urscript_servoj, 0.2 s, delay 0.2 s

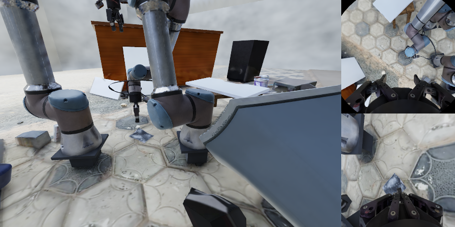R joints 114 -71 122 -118 -82 107, 266 54 86, -42 -5 -91, 90 11 -42, 0. L joints 65 -88 65 -69 -92 -100, 491 156 595, 3 -3 -100, -97 26 -4, 87. Camera -532 -89 479, 91 -7 -40, -8 -100 0
servoj([1.9927, -1.2339, 2.1376, -2.0606, -1.4391, 1.8641]) # right
rq_move(255) # right
servoj([1.1293, -1.5380, 1.1268, -1.1978, -1.5971, -1.7418]) # left
rq_move(2) # left

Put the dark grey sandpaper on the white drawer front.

servoj([1.9838, -1.2079, 2.1567, -2.1057, -1.4389, 1.8645]) # right
rq_move(135) # right
rq_move(0) # left
